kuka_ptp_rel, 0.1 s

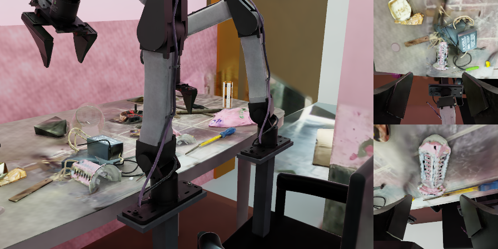R joints 18 101 78 -67 0 39, 272 -118 93, 0 1 -100, -36 -93 -1, 86. L joints 12 85 110 -86 5 10, 274 281 309, 49 2 -87, 1 -100 -2, 87. Camera -558 813 443, 62 -73 -30, -76 -65 0

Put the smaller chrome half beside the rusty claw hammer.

R: PTP_REL {A1 -0.04, A2 0.06, A3 -0.02, A4 0.07, A5 -0.01, A6 0.22}
R: GRIP(86.9)
